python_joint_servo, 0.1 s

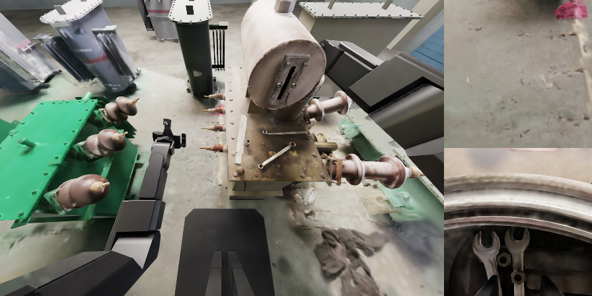R joints -69 29 60 -43 -68 -3 63, 792 -316 145, 42 11 -90, 9 -99 -8, 24. L joints 5 -8 0 85 -1 1 -34, 601 278 -26, 83 12 -55, 3 -99 -16, 99. Torso joints 40. Base. Camera 219 26 497, 51 0 -86, 0 -100 1
right.servo_j([-1.197, 0.514, 1.042, -0.743, -1.189, -0.059, 1.103])
right.gripper.move(0.024)
left.servo_j([0.086, -0.145, 0.006, 1.492, -0.019, 0.014, -0.598])
left.gripper.move(0.099)
torso.move(0.040)
base.move(0.000, 0.000, 0.000)

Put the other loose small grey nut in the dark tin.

right.servo_j([-1.218, 0.557, 1.034, -0.815, -1.197, -0.092, 1.159])
right.gripper.move(0.025)
